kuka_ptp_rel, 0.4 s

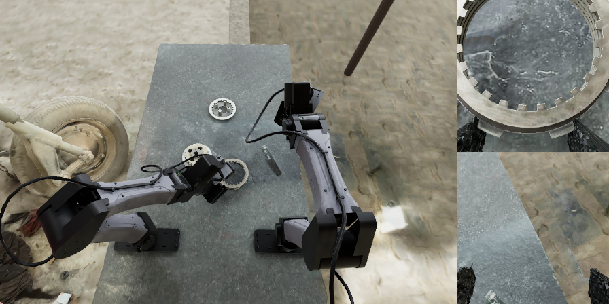R joints 5 70 61 -40 21 23, 336 -255 202, 62 -31 -71, -46 -89 -1, 84. L joints -51 73 27 -12 -1 -1, 182 -1 24, 35 -40 -85, -76 -65 0, 59. Camera -129 -41 842, 47 1 -88, 1 -100 0

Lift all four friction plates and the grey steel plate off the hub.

R: PTP_REL {A1 -0.01, A2 -0.08, A3 -0.01, A4 0.06, A5 0.02, A6 -0.02}
R: GRIP(84.3)
L: PTP_REL {A1 0.11, A2 2.38, A3 1.35, A4 -0.80, A5 0.14, A6 0.15}
L: GRIP(45.9)
